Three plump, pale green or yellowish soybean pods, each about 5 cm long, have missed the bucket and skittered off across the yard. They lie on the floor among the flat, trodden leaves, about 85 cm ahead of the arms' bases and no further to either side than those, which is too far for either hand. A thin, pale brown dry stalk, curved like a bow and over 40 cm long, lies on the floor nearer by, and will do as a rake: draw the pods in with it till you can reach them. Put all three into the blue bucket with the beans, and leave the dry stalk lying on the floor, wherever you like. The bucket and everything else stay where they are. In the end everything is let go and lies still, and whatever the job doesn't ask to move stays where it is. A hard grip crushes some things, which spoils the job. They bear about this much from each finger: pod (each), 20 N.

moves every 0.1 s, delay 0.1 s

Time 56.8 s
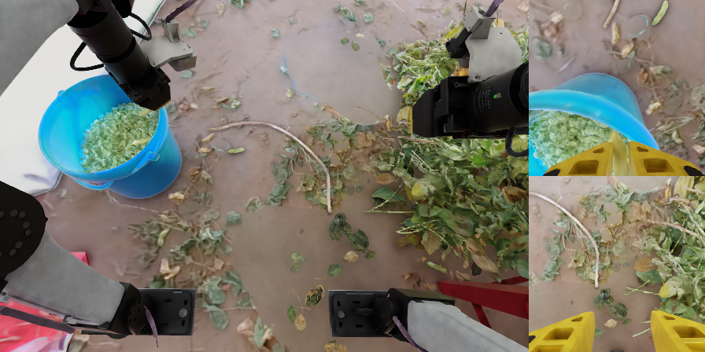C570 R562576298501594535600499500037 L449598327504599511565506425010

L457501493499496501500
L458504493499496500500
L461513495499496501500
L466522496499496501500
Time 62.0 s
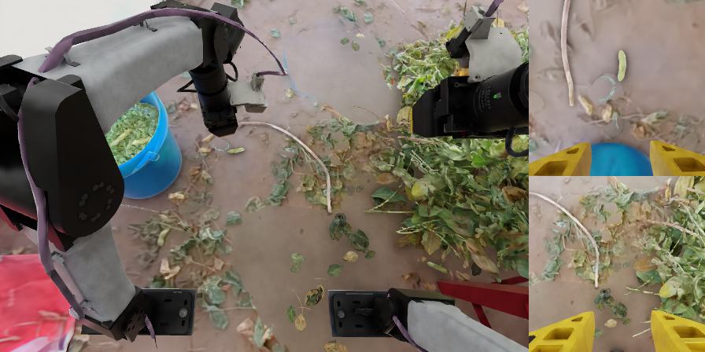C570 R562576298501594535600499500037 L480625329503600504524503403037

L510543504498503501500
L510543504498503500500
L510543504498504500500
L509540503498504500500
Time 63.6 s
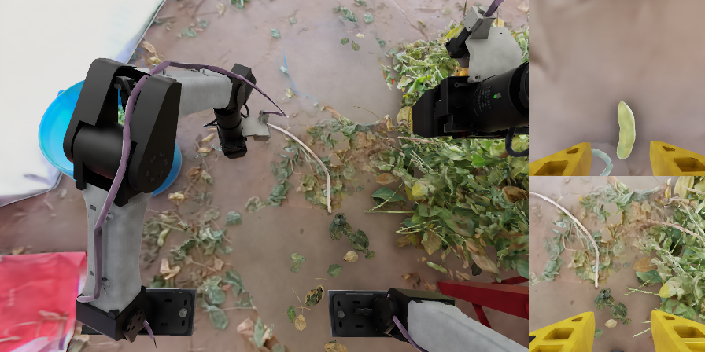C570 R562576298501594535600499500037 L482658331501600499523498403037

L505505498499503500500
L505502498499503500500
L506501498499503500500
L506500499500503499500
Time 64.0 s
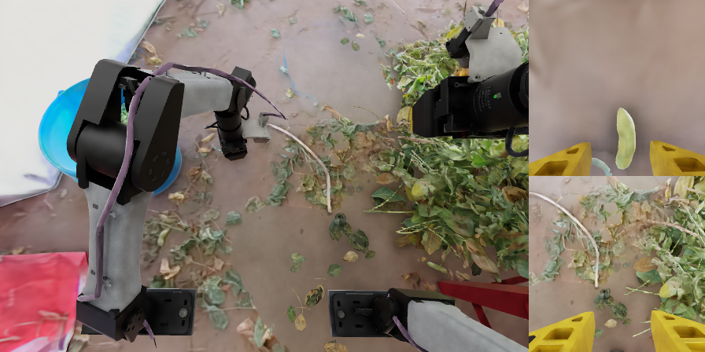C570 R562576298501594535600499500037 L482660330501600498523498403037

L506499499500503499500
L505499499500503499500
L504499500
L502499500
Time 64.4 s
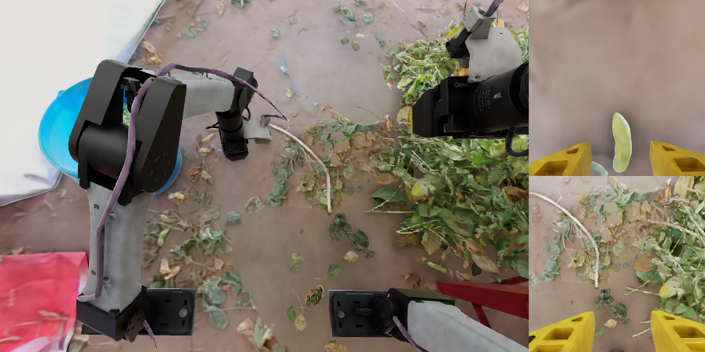C570 R562576298501594535600499500037 L483660330501600498521498402037

hold
hold
hold
L501499501500500500472
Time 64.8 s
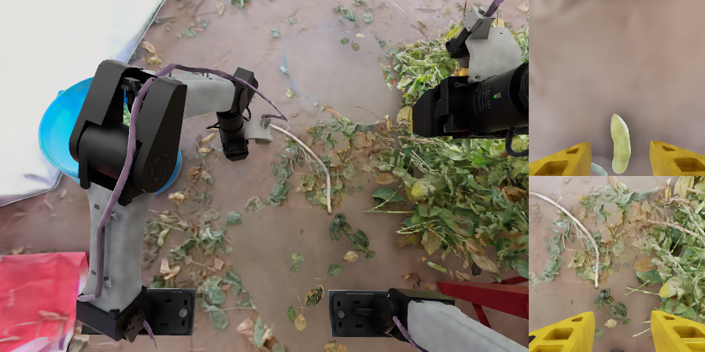C570 R562576298501594535600499500037 L483660330501600498520498402037

L501499501500500500472
L501499501500500500485
hold
hold
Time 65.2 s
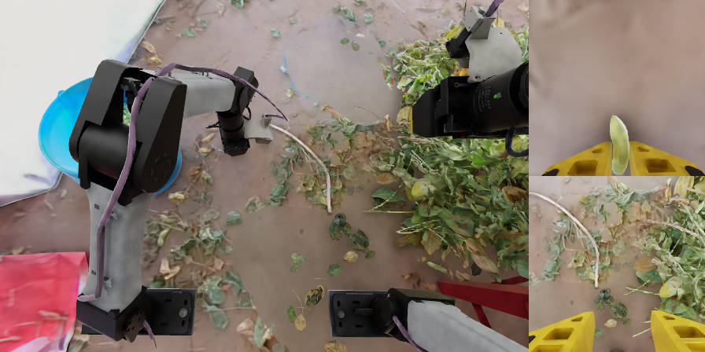C570 R562576298501594535600499500037 L483659330501600499520498402011

hold
hold
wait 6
L499479500502499499500
L499457500503498499500
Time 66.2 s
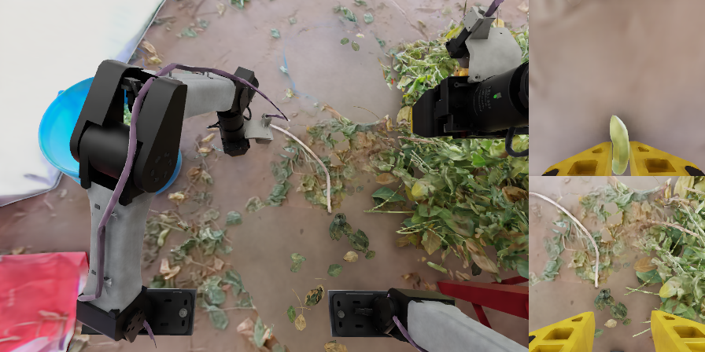C570 R562576298501594535600499500037 L483659330501600498520498402011

L497436500505497498500
L496418503508497497500
L493411504510496496500
L490414501509496497500
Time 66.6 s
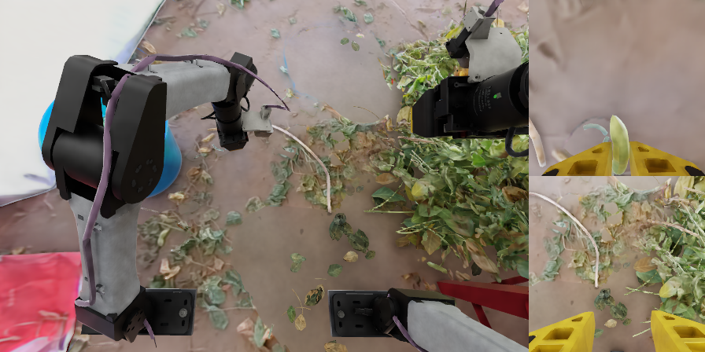C570 R562576298501594535600499500037 L483645329502600501520500402011

L486420497507495497500
L481424495506495498500
L477424494506494498500
L476422494506495498500
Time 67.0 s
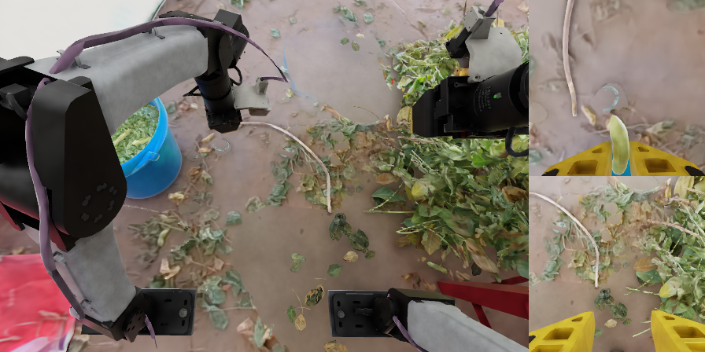C570 R562576298501594535600499500037 L481623330505600508522506403011

L482442495505496498500
L487464495503497499500
L492483494
L494491496
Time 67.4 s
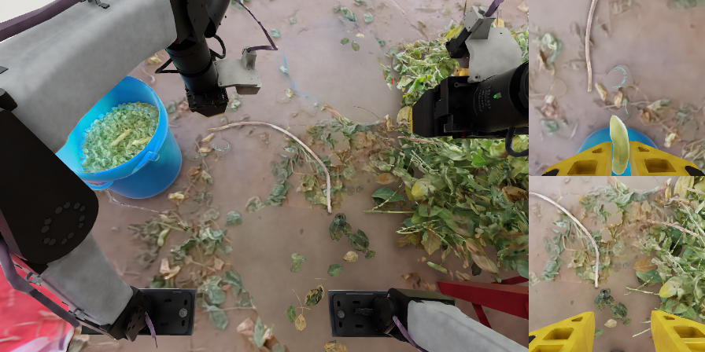C570 R562576298501594535600499500037 L477608329506599511525510404011

L496490499
L496490501503499499500
L497490502503499499500
L497490502503499499500
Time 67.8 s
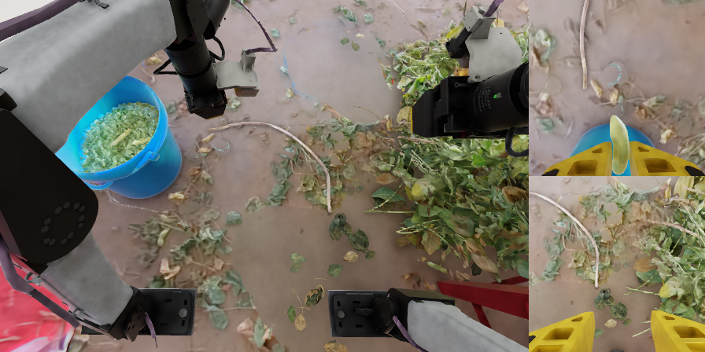C570 R562576298501594535600499500037 L476608328505599510526508404011

L499492501503500499500
L500495501
hold
L500502500
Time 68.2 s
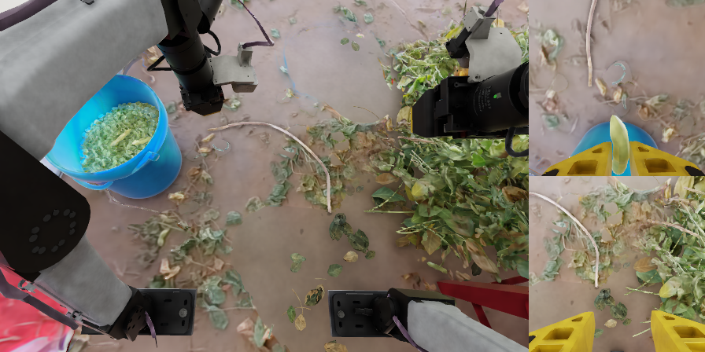C570 R562576298501594535600499500037 L476605328506599513526511404011

L500503500
L500504499
L500503499
L500503499
L500503499
L500503499
L500503499
hold
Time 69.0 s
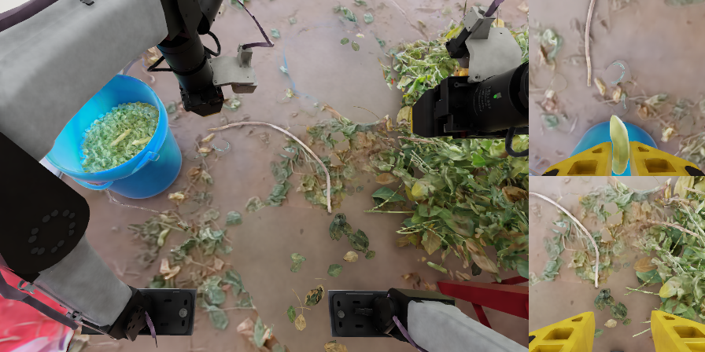C570 R562576298501594535600499500037 L475606328506599512526510404011

hold
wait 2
L483489494500497500500
L465477487499495501500
L453473482499493501500
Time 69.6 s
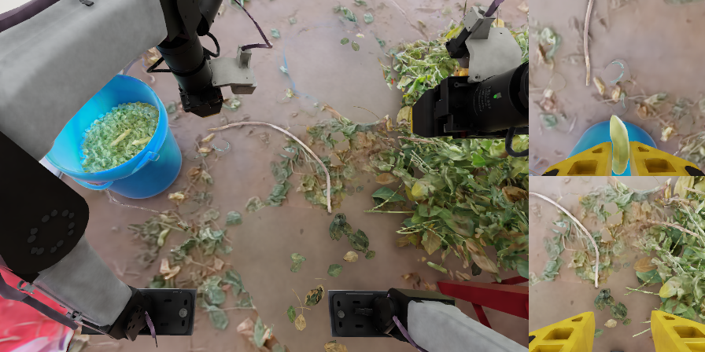C570 R562576298501594535600499500037 L474606328506599512527510404011

L451473479499494501500
L456480476498495501500
L459491475496497501500
L460497476496497501500
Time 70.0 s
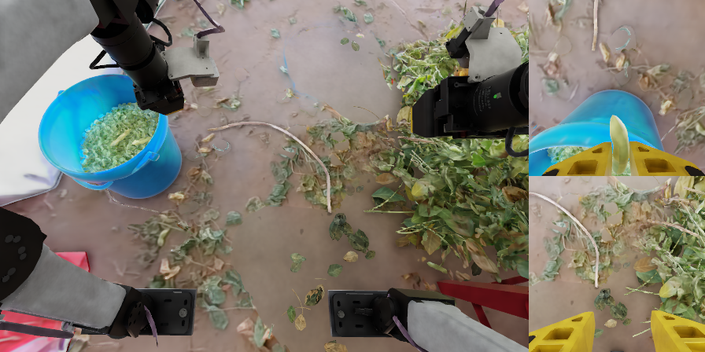C570 R562576298501594535600499500037 L458598324504599514535511407011

L459498477497497501500
L474496484
L474498485499499500500
L472502484498498500500
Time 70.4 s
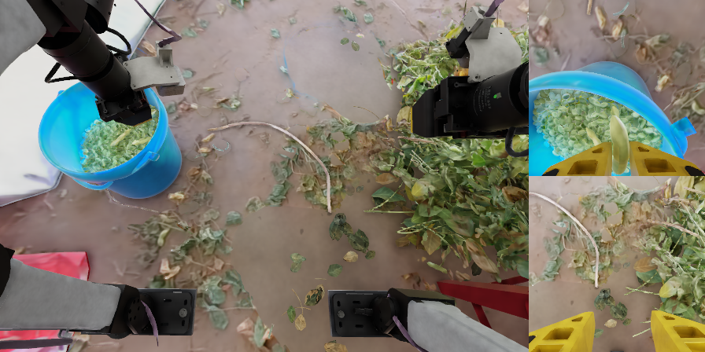C570 R562576298501594535600499500037 L445598318503599511540509409011

L465505481498497500500
L463513484499495501500
L469520487500496501500
L475524490500497501500
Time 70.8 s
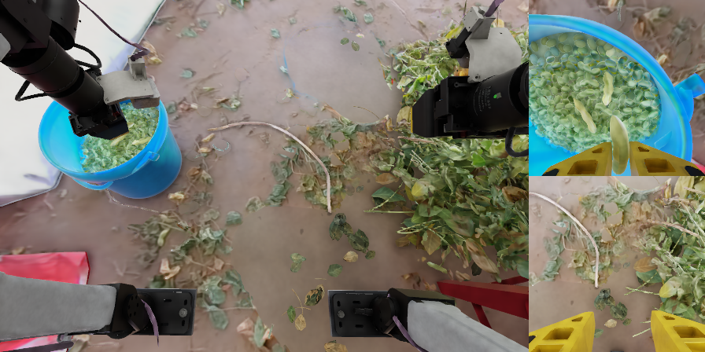C570 R562576298501594535600499500037 L434602312502600508545506411011

L483517496
L488515501502498501500
L493514503503499501500
L495516502502498501500
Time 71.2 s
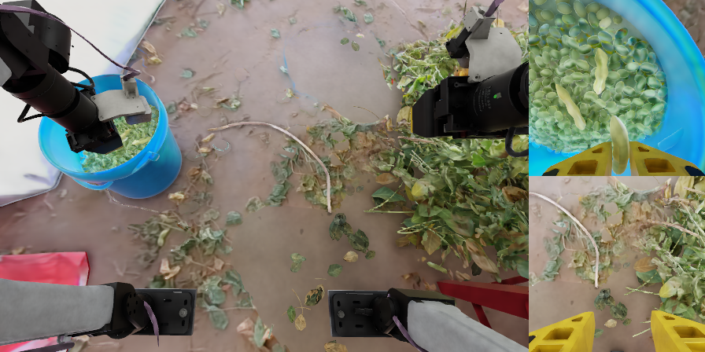C570 R562576298501594535600499500037 L429609310502600506548505412011

L495515502
L495511503502498502500
L495510503501498501500
L495509502
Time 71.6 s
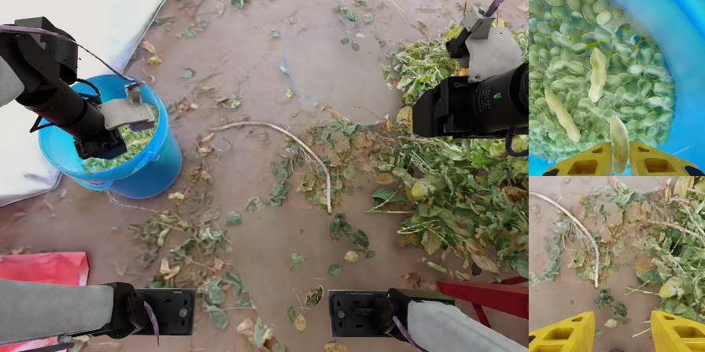C570 R562576298501594535600499500037 L428614310501600507549505413011

L495509501500497501500
L495511499
L496512499499497501500
L496509499499498501511
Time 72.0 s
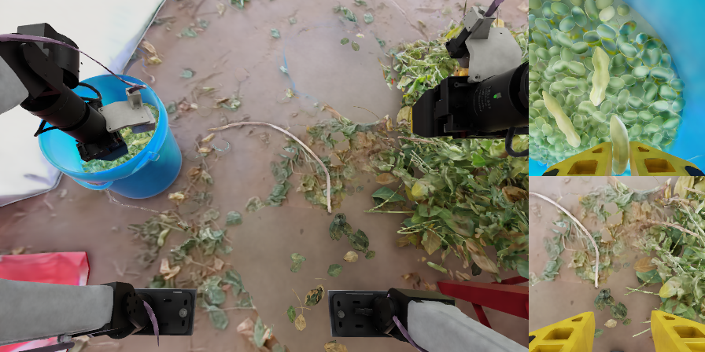C570 R562576298501594535600499500037 L427616310501600508549506413011

L497506500499498501511
L497504500499498501507
L497503499
L497504499
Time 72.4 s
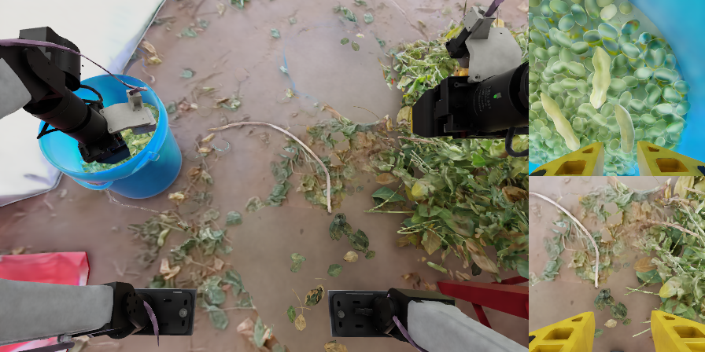C570 R562576298501594535600499500037 L427617310501600509549507413021

L497504498498498501500
L497504498
L498503498
L499503499
hold
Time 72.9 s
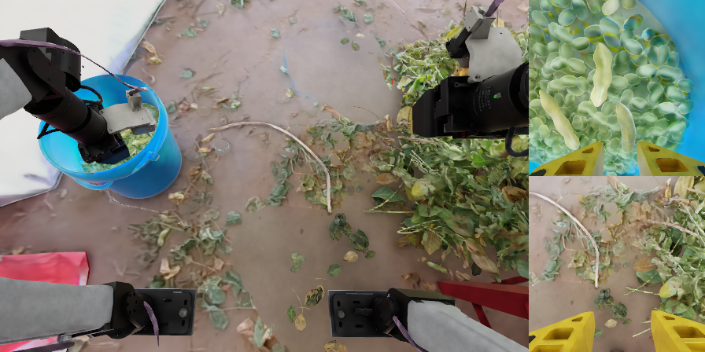C570 R562576298501594535600499500037 L426618310500600508551507414021

hold
hold
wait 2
L501482500502494497507
L501464500504487494507
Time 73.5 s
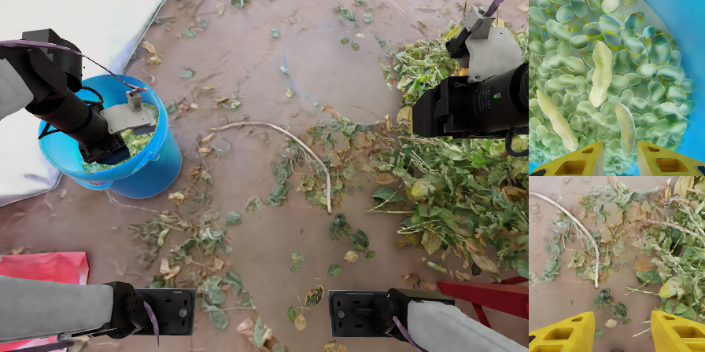C570 R562576298501594535600499500037 L426618310500600507551506414022

L502447500507481491509
L503436500510478489506
L508434492510478487512
L512437486509477486509
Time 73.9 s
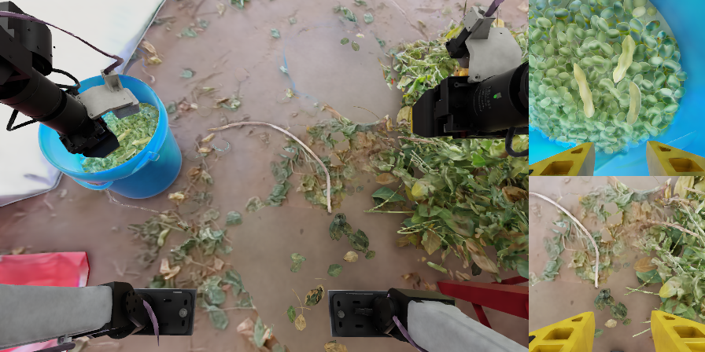C570 R562576298501594535600499500037 L424606311504599513566507425035

L515443479508477486519
L517445475507477486514
L519447470508477486522
L520447467509477486515
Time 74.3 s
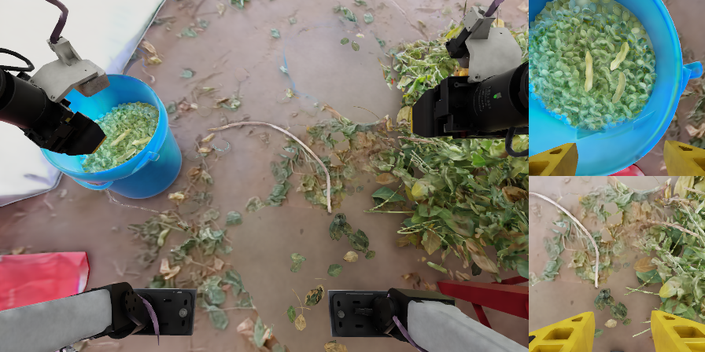C570 R562576298501594535600499500037 L426590305510597522582504443058

L516461475507484489508
L511475486505490492500
L507487496503496495500
L505493500502498496500
